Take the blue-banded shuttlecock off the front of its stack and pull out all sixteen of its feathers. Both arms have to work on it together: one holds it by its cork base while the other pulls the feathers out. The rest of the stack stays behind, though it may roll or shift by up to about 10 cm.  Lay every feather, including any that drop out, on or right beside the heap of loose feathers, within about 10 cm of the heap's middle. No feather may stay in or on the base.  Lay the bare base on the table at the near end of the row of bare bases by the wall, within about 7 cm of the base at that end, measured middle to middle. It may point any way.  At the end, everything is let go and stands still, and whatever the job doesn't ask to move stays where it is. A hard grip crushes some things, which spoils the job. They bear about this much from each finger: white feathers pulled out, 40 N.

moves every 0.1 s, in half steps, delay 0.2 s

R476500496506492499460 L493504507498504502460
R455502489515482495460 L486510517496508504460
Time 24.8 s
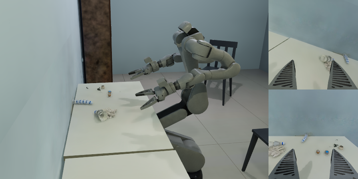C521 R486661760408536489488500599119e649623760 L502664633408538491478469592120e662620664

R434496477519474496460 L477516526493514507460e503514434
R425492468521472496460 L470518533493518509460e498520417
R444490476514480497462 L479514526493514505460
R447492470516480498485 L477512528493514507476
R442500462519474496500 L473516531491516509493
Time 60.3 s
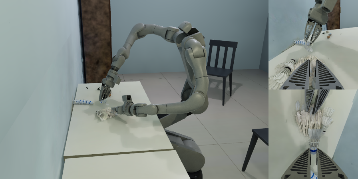C521 R435693706462582456441443444020e512584805 L459697682444533576583520553020e589649607

R506510505
R504506502
R502504502
hold
hold
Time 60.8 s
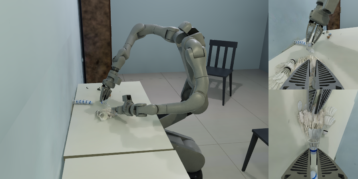C521 R436695707463582457440444444020e512584805 L459697682444533576583519553020e589649607

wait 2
L485474507505498494500
L471448513509498489500
L470442515511498491500
L459460526511496493500
L451478543511496489500
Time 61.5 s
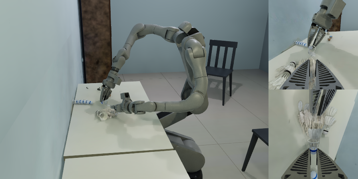C521 R437696707463582457439444444020e512584805 L456693684445533577583513554020e587649607

L456482540509498491500
L460490534504498496500
L462504536
L471508529
L478500516
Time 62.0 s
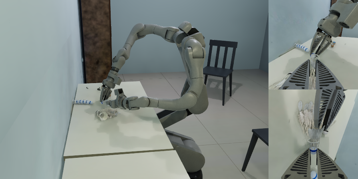C521 R436696707463582457439444444020e512584805 L447690693445532577583504556020e578650611

L487496507
L494496501
L496496498500500502486
L498496496500500502486
L501496494500500502495
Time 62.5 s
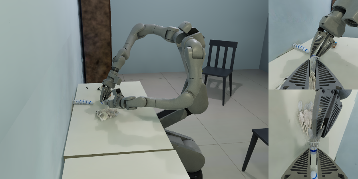C521 R436696707463582457439444444020e512584805 L444691696445532577582504557010e575651613

L505494492
L514490481
L523484470
L537480456
L544480448
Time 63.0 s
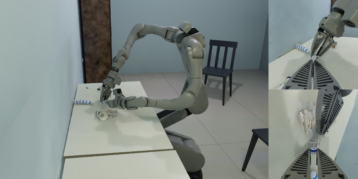C521 R437696707463582457439444444020e512584805 L445689694445532577582505557002e576651612

L532490467
L534490467
L539482456
L528490467
R500500500493502505490 L520512486
